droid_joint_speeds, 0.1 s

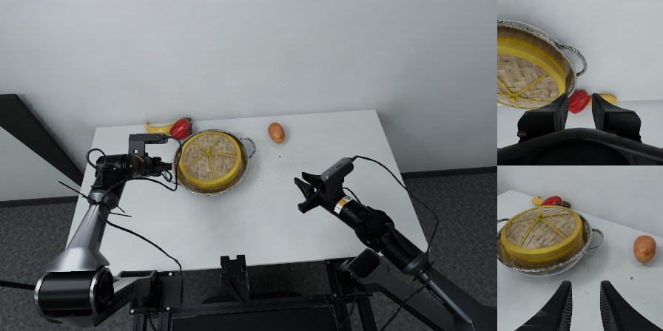R joints 33 39 -26 0 14 0, 220 -152 257, 76 52 -39, 56 -83 -3, 20. L joints -2 72 -55 -5 46 4, 321 273 202, 49 -4 -87, 6 100 0, 29. Camera -97 1 914, 49 -2 -87, -6 -100 -2

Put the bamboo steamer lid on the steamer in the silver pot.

[0.00, 0.00, 0.00, 0.00, 0.00, 0.00, 0.79, 0.00, -0.01, 0.02, 0.00, 0.00, 0.00, 0.70]
